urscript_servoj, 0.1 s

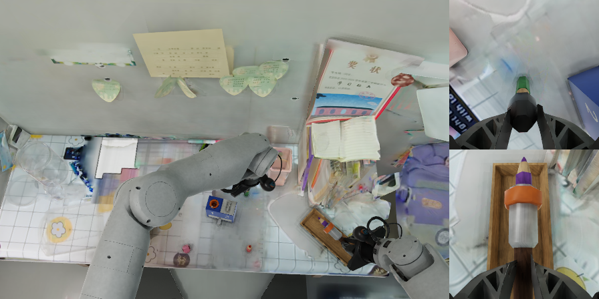R joints -5 7 -34 -104 45 14 29, 304 -362 59, 33 36 -87, 74 -67 0, 15. L joints -1 -100 39 -53 -36 19 -59, 457 -73 82, 2 4 -100, -82 57 0, 23. Camera 66 -32 1227, 41 2 -91, 4 -100 -1
servoj([-0.0922, 0.1182, -0.5977, -1.8164, 0.7843, 0.2358, 0.5111]) # right
rq_move(209) # right
servoj([-0.0158, -1.7403, 0.6795, -0.9174, -0.6197, 0.3276, -1.0376]) # left
rq_move(184) # left

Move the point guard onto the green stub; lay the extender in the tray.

rq_move(255) # right
servoj([-0.0012, -1.7449, 0.6841, -0.9035, -0.6166, 0.3209, -1.0326]) # left
rq_move(227) # left
